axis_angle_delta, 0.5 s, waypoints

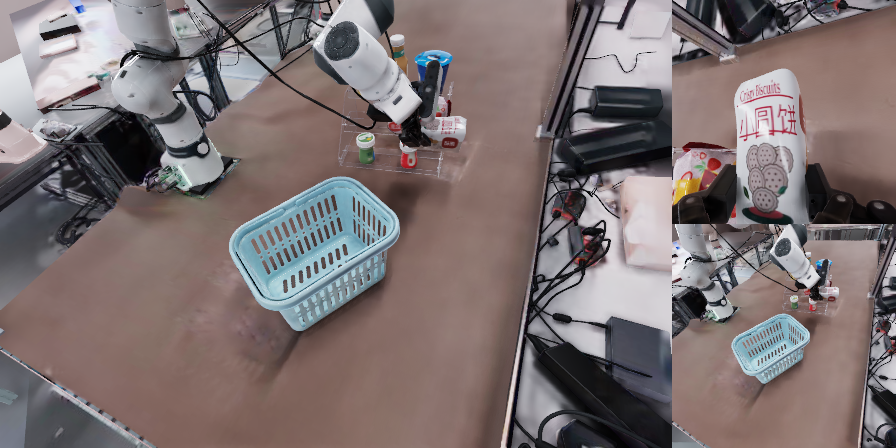R 692 159 200, 31 52 -79, 12 -85 -51, 48. Camera 878 -606 743, -37 56 -74, 90 42 -13

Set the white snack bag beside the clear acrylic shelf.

position: 4.1 -0.4 -6.6; rotation: -0.04 0.00 -1.00 0.6; gripper: 0.9
